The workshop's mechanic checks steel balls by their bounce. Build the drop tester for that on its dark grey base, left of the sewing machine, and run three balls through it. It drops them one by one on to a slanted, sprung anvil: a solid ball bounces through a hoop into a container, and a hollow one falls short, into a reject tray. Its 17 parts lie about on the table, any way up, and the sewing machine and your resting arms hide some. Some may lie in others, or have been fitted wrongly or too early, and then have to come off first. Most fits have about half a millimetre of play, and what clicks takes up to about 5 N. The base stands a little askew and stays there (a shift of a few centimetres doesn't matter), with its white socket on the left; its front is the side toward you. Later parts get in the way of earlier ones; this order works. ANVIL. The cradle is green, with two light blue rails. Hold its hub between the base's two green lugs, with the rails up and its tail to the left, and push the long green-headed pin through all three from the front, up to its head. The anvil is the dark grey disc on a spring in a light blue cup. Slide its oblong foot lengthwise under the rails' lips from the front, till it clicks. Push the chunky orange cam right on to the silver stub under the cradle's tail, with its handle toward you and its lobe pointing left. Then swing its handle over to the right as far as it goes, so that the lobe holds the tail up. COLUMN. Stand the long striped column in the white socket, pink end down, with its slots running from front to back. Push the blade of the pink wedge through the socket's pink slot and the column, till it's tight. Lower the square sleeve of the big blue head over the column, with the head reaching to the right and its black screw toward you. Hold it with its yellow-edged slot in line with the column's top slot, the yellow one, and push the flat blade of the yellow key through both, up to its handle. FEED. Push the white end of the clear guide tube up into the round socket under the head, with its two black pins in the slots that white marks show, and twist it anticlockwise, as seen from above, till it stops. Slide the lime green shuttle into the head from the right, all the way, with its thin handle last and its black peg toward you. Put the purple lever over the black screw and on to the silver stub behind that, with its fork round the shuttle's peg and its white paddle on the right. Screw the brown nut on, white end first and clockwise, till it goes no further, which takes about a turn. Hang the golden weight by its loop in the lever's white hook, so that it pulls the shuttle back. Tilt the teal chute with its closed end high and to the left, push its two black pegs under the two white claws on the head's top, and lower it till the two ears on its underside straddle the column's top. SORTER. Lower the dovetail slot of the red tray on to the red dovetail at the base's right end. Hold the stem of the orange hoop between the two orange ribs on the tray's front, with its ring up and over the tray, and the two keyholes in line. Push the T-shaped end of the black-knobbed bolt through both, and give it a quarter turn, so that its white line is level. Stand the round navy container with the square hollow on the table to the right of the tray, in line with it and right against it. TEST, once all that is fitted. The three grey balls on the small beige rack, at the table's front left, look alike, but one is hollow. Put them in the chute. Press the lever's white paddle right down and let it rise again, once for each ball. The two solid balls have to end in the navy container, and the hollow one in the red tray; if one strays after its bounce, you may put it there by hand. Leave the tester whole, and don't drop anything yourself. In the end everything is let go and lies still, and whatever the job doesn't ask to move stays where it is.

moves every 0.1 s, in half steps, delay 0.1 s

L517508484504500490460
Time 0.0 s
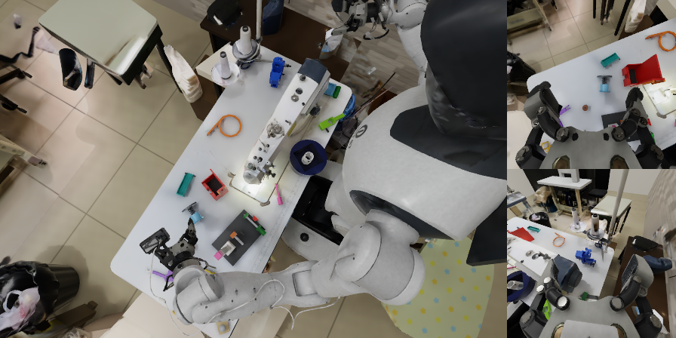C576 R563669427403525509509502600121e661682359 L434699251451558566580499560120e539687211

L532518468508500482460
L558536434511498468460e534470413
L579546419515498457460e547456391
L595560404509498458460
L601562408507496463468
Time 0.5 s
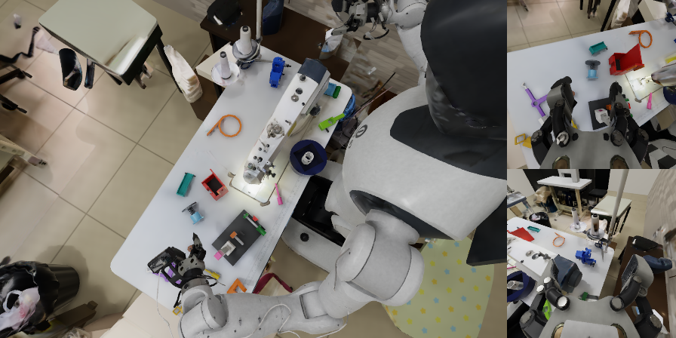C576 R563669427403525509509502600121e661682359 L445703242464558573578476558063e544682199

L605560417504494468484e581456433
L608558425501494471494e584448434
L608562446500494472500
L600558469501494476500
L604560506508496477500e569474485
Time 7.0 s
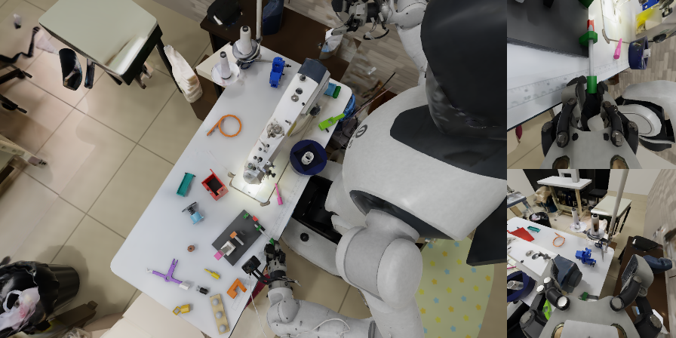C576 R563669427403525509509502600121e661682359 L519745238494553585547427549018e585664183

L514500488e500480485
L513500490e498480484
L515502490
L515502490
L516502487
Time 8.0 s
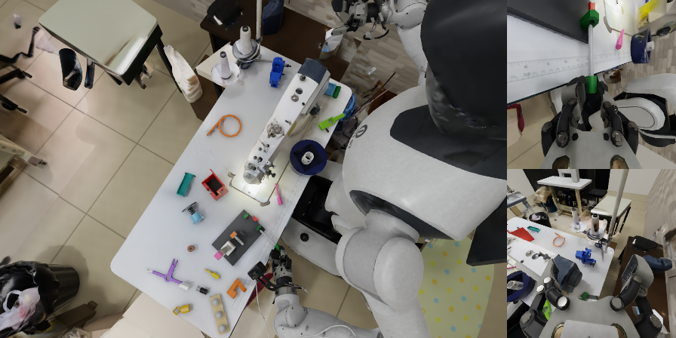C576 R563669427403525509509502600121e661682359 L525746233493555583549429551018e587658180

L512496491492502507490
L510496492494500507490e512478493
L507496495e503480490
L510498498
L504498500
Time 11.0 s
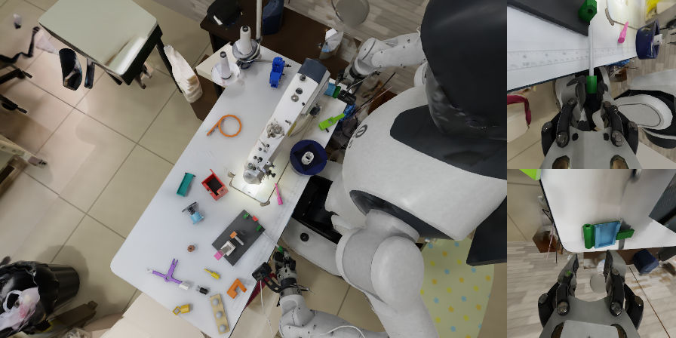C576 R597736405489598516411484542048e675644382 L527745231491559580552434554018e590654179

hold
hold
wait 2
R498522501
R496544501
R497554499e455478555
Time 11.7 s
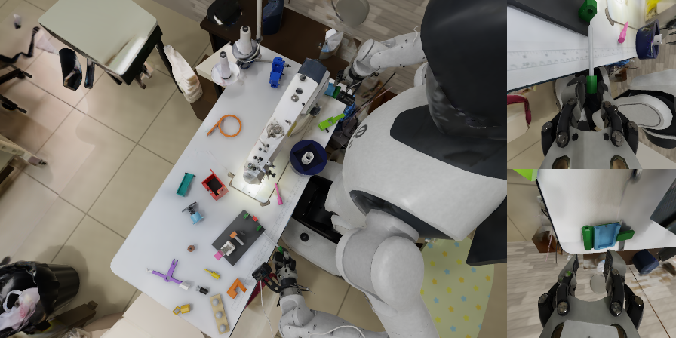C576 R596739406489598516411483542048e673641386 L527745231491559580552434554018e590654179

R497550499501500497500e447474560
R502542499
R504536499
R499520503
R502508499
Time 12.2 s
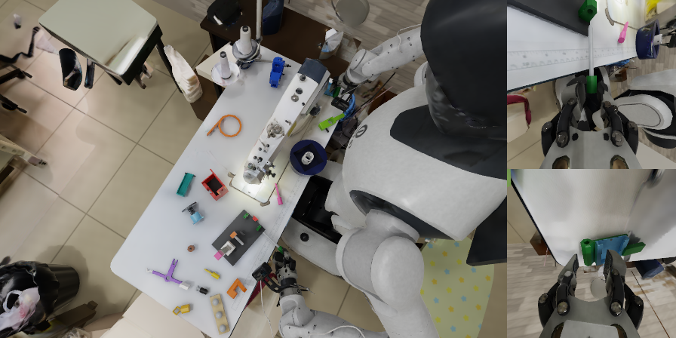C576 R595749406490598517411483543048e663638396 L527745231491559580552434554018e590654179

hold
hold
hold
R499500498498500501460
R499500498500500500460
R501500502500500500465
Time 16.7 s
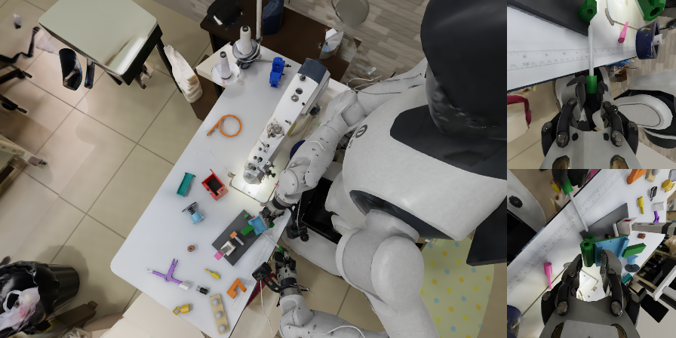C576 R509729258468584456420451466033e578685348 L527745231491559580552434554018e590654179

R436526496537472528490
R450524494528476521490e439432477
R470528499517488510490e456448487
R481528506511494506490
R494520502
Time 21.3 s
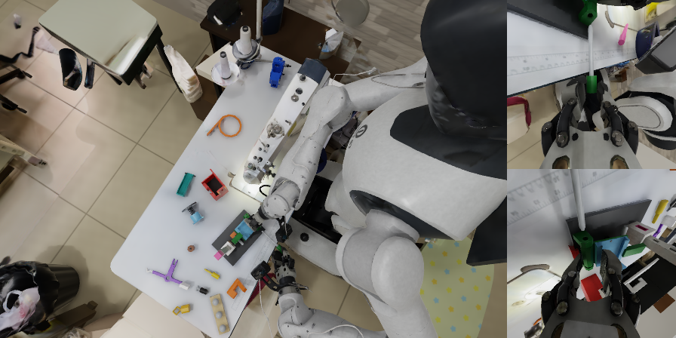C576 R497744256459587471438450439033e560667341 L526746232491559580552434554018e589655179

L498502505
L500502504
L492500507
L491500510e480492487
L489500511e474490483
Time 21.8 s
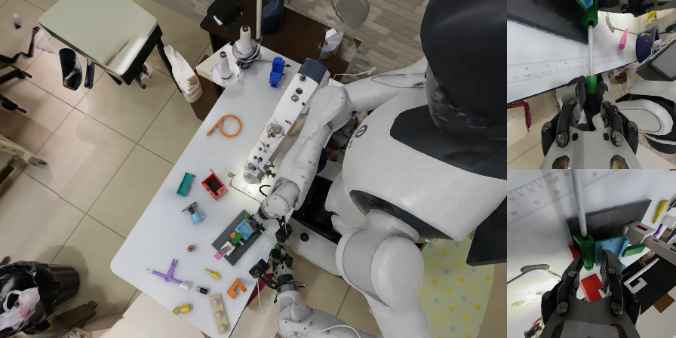C576 R497744256459587471438450439033e560667341 L524746234490559580552434555018e586653177

L495502509
L495502509
L492500507
L490500508e478494489
L489500511e475492486
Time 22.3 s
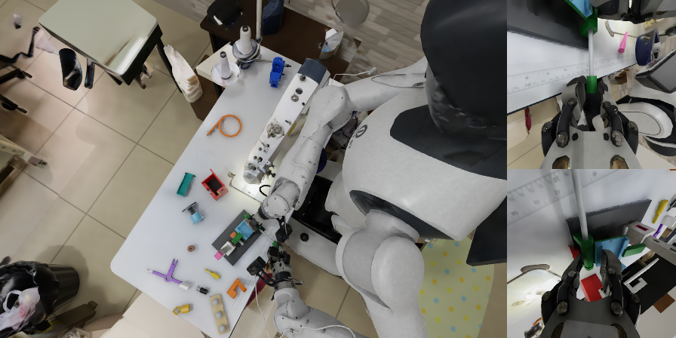C576 R497744256459587471438450439033e560667341 L522746236490559580552434554018e582652175

L491500510
L491500510
L486498512
L482496514
L480496515e478498494
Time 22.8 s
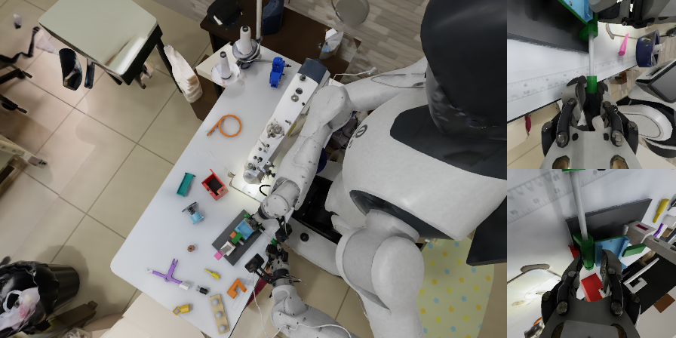C576 R497744257459587471438450439033e560667341 L520746238491559580552434555018e578651173

L488498509e482496492
L496500501
hold
hold
R501500497501502502514
R501500497501502502514
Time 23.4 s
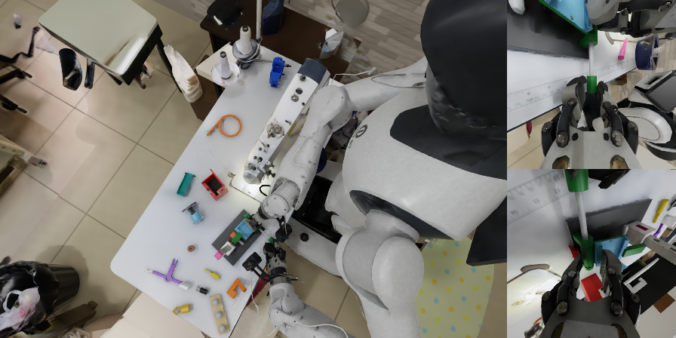C576 R497744257459587471438450439033e560667341 L518746240490559580552434554018e576651172

R501500497500500500512
hold
hold
hold
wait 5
R509480507500500500526
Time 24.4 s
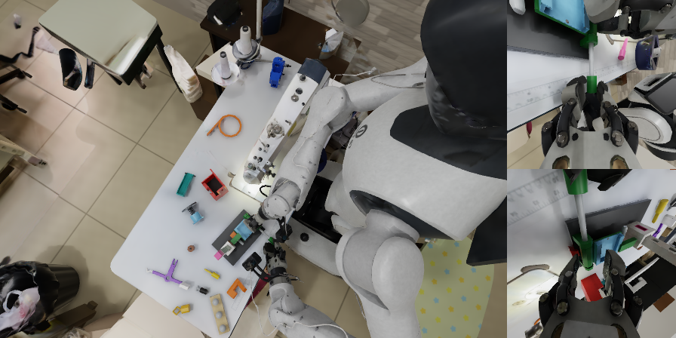C576 R497744256459586471438450439045e560668341 L518746240490559580552434554018e576651172

R519460516500500500526
R525436524497502497517
R526422533497506493500
R520400544493516481500e492474555
R517386553490526474500e486462555
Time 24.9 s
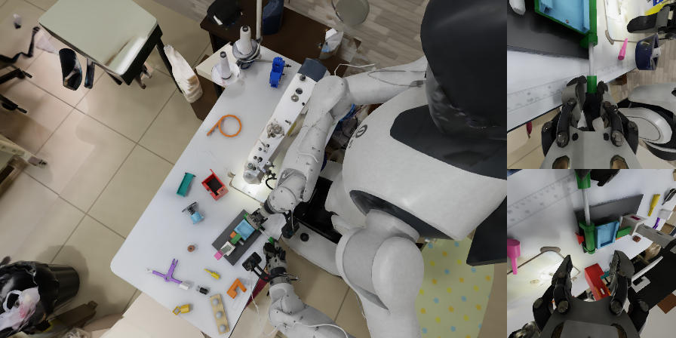C576 R502733261461588472435453440071e560668349 L518746240490559580552434554018e576651172

R505374565491532471500
R507372566488534466500
R504370569488538464500
R502372575490540465500e479398560
R502378585492544464500e486388568
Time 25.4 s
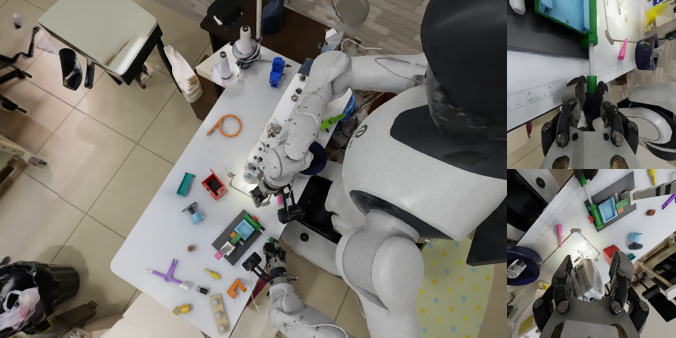C576 R508701277486595471407477470071e557654363 L518746240490559580552434554018e576651172

R498384598495548465500
R499404604495552465500
R500420608496554463500
R499442615500556463500e534398568
R496458620503558464500e542408561
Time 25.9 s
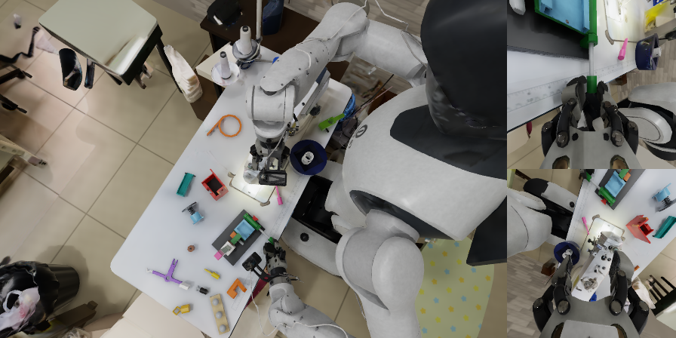C576 R511677300507594466402512514071e559632379 L518746240490559580552434554018e576651172

R497478622504560468500
R498492619503562471500
R505502614501564471500
R507504614500564474500e560474553
R507506609498564479500e567478553
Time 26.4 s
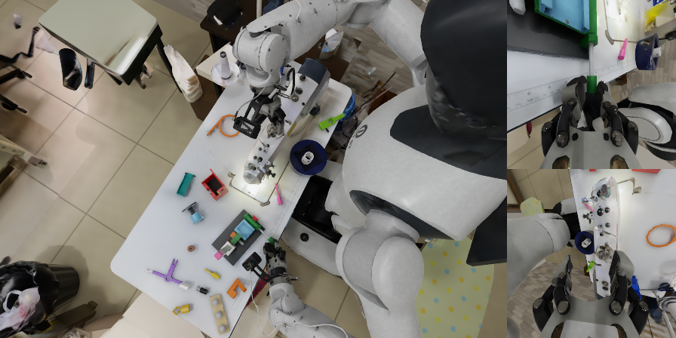C576 R512673328514591460430538561071e570620393 L518746240490559580552434554018e576651172

R507510609500568483500
R512514605498568484500
R512516601497566486500
R513518596497566488500e578494538
R515520595498568490500e580494533
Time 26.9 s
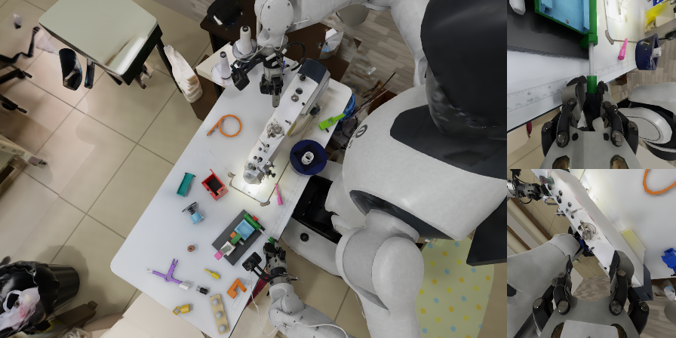C576 R514676354502588453483547587071e588618405 L518746240490559580552434554018e576651172

R515520597500568489500
R515520597498568490500
R514520594499568492500
R515520595499568492500
R516522593498566490500
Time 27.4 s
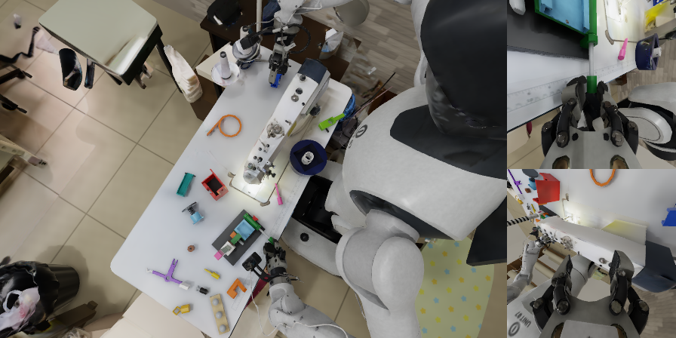C576 R517681378481588457540547579071e606620411 L518746240490559580552434554018e576651172

R516526593496566489500
R519536591496566489500
R521540595496568489500
R522550592495568487500
R523558590494566485500
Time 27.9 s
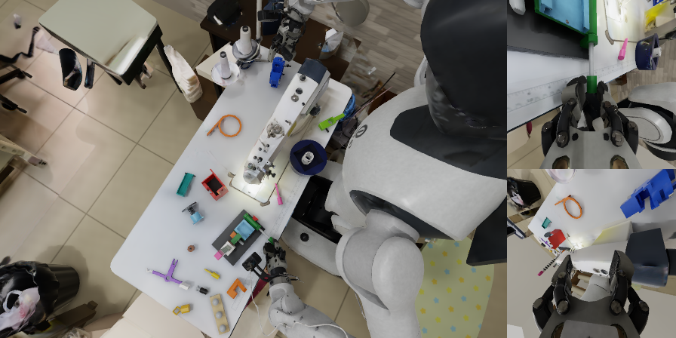C576 R521689401467590470582543539071e618624413 L518746240490559580552434554018e576651172

R530578585491564482500
R533592584488564481500
R535594576488558481500
R534588568491550482500
R522564543493534488500
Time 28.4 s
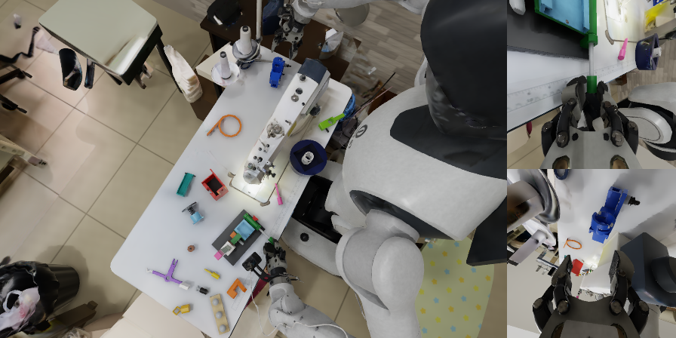C576 R527706419466592480594532490071e621629413 L518746240490559580552434554018e576651172

R517548527496522491500
R510522513498510494500
R504508505e494490500
Re496490500
hold
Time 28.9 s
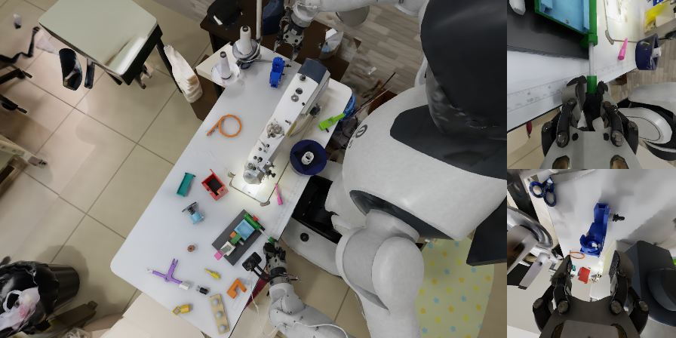C576 R530715426469593482593525472071e619631413 L518746240490559580552434554018e576651172

hold
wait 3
L496500506
L491500510
L490500508
L490498508
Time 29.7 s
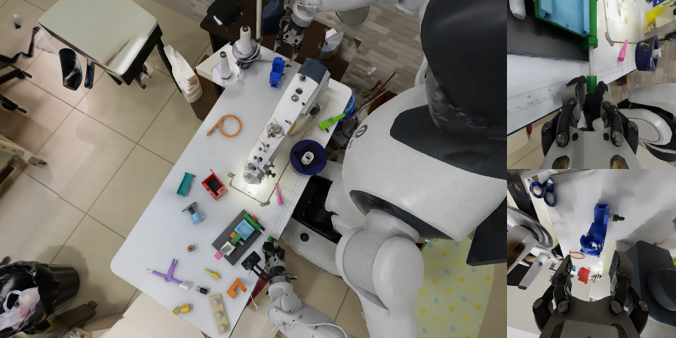C576 R530715426469593482593525472071e619630413 L517746241490558581552434554018e575652172

L491500510
L491500510
L491498510e481496495
L491498510e480496493
L494500507
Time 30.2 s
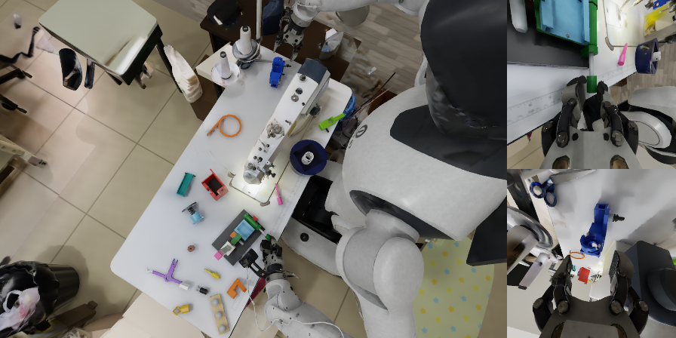C576 R530715426469593482593525472071e619630413 L515746243490559580552434554018e573652172

L493500509
L489500511
L490500508
L490500508
L491500510
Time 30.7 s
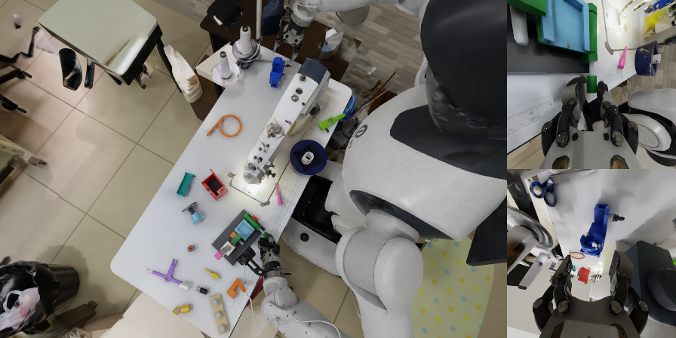C576 R530715426469593482593525472071e619630413 L513746245490558581552434554018e571653172

L492500507
L492500507
L491500510
L493500509
L493500509e486500497
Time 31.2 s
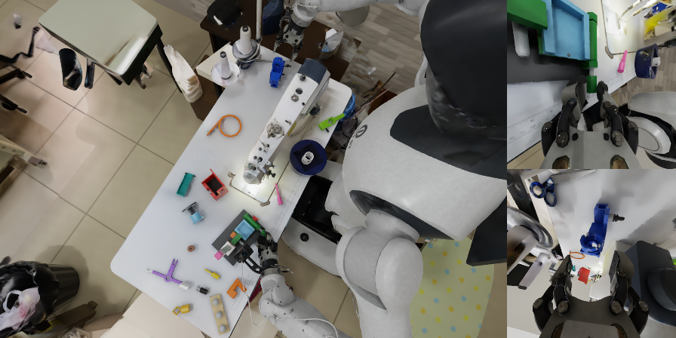C576 R530715426469593482593525472071e619630413 L511746247490558580552434554018e569654172

L491500510e484500498
L492500507
L500500500
hold
hold
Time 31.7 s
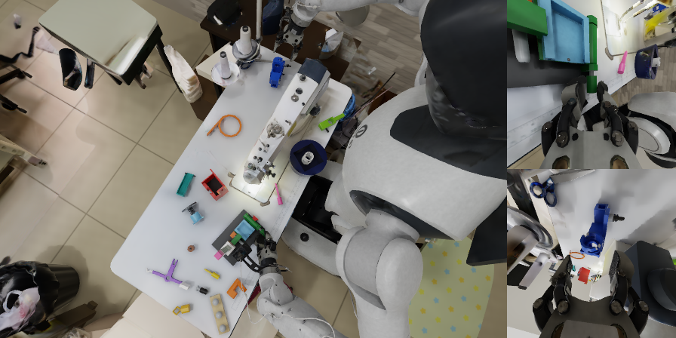C576 R530715426469593482593525472071e619630413 L510746247491559580552434554018e567654171

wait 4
L497498503
L493498505
L490498508
L487496510
L500500500
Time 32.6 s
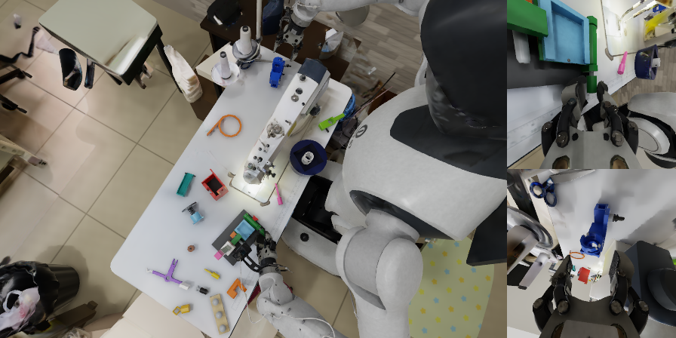C576 R530715426469593482593525472071e619630413 L510746247491559580552434554018e567654171

L500500500500500500490
hold
hold
hold
hold
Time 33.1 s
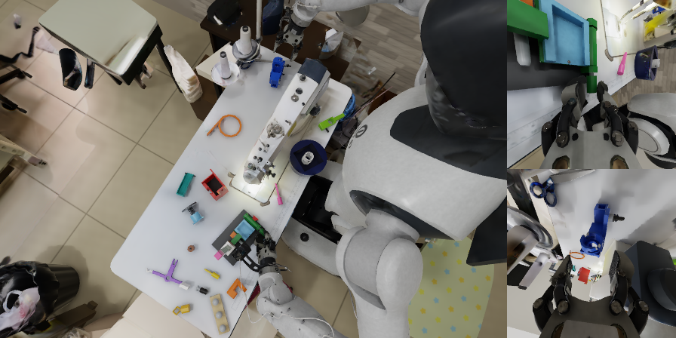C576 R530715426469593482593525472071e619630413 L509745248491559580552434554018e567654171

L499500503
L496500506
L492500507
L492500507
L495500504
L497500503
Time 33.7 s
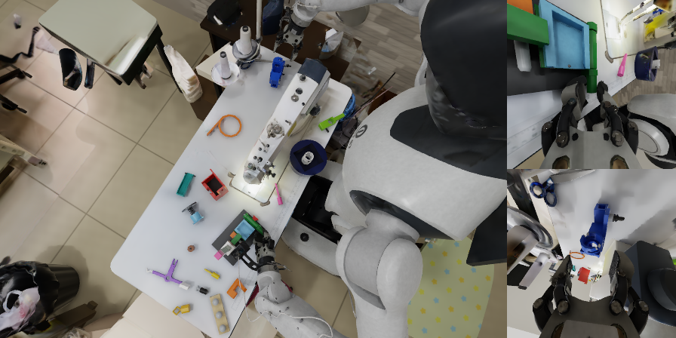C576 R530715426469593482593525472071e619630413 L508745249491559580552434554018e566655172

hold
hold
L500500500
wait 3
L500500500500500500517
L500500500500500500517
L500500500500500500515
hold
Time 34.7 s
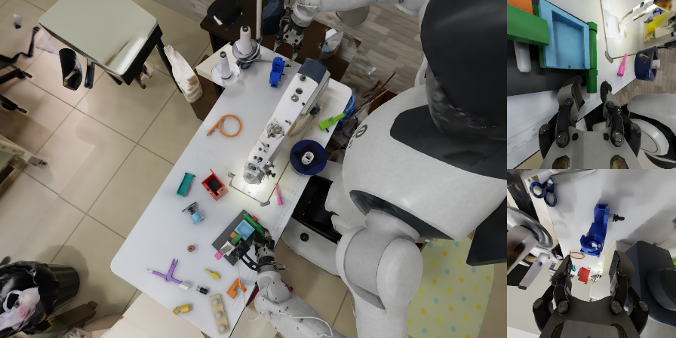C576 R530715426469593482593525472071e619630413 L508745249491559580552434554030e566655172

hold
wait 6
L506486478
L513472456
L514472449
L513476456
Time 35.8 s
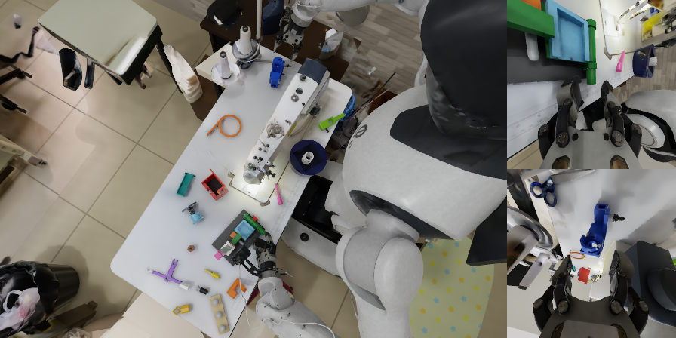C576 R530715426469593482593525472071e619630413 L510742244491559580552434554034e567651170

L507486475
L503494490
hold
hold
hold
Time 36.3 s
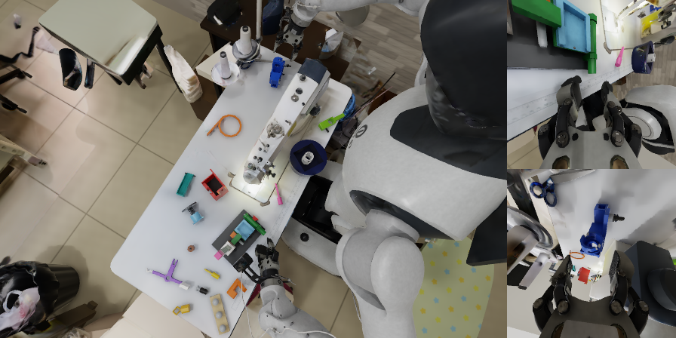C576 R530715426469593482593525472071e619630413 L511740239492559580552434554034e569646168

L505482517497498497540
L511466532491494495540
L520442556486492491540
L527424573482488488527
L514420583481488486515
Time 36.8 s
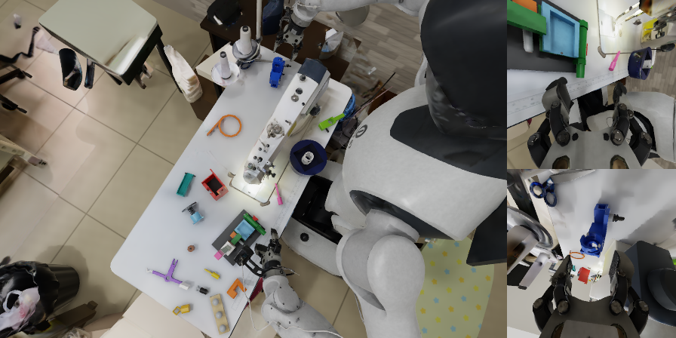C576 R530715426469593482593525472071e619630413 L512734245490565575546436562077e570642167

L495426579483488485505
L462432582483490485500e432536502
L438438583482488481500e385554509
L409442586484488481500
L391450583484490481500
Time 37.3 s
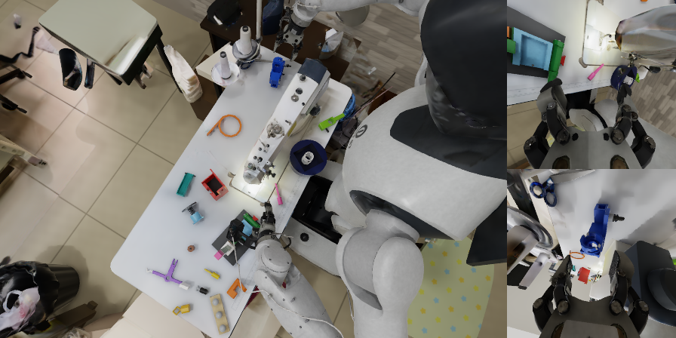C576 R530715426469593482593525472071e619630413 L506717266495580559523443579091e555645168

L374458572480494487500
L366460569476494488500
L349460569468500496500e334536623
L329458573461508500500e326522652
L324466566456522509500e330494661
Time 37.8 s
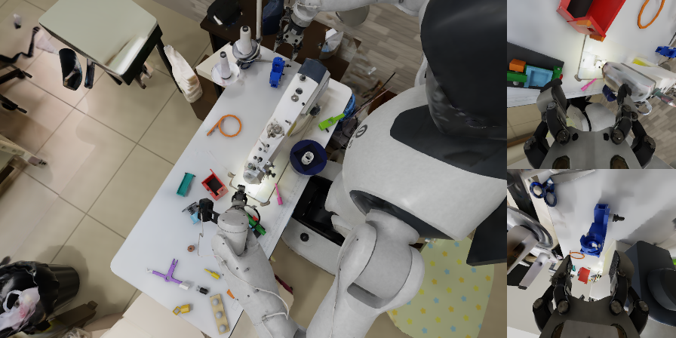C576 R530715426469593482593525472071e619630413 L485712278502589546514454588091e522651182

L320474555451534517500e338468666
L324500528449550523500e362454656
L332522501451560522500e391450643
L357552467458564515500e428462617
L394572450470558506500
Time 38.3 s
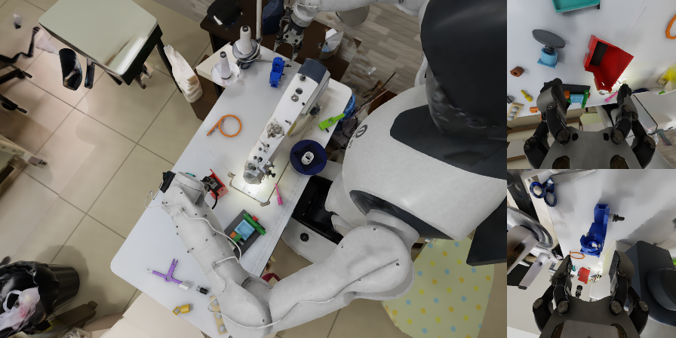C576 R530715426469593482593525472071e619630413 L453716282503599516550485585091e498649209

L427580447476548499500
L442572457480542497500
L458548471487528499500
L473532481491518499500e490490540
L484512493497510499500e492486523
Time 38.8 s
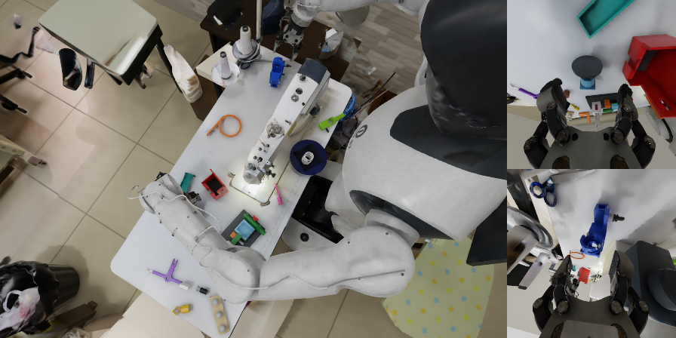C576 R530715426469593482593525472071e619630413 L437732272505600497579498561091e492649226

L491500495
L496498501
hold
hold
L496522506
L494544507498500501500
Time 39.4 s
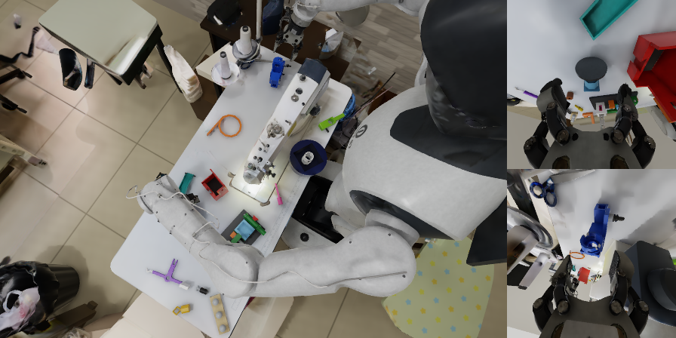C576 R530715426469593482593525472071e619630413 L435734271505600496581498559091e492648229

L497554503
L500552500
L501544497
L503538497
L503522497
